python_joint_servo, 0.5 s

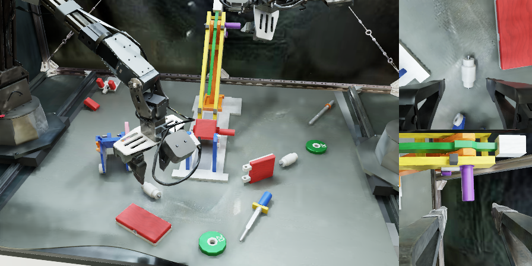R joints -15 -11 25 -58 38 5, 230 -79 277, 68 52 -52, 62 -1 79, 41. L joints -21 19 13 2 59 14, -136 92 60, 0 0 -100, -79 61 0, 53. Camera -745 -87 587, 82 11 -56, 13 -99 0
right.servo_j([-0.265, -0.194, 0.443, -1.015, 0.671, 0.094])
right.gripper.move(0.041)
left.servo_j([-0.366, 0.331, 0.221, 0.039, 1.029, 0.247])
left.gripper.move(0.053)

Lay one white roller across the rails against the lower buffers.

right.servo_j([-0.265, -0.194, 0.443, -1.015, 0.671, 0.095])
left.servo_j([-0.371, 0.325, 0.236, 0.036, 1.026, 0.252])
left.gripper.move(0.054)
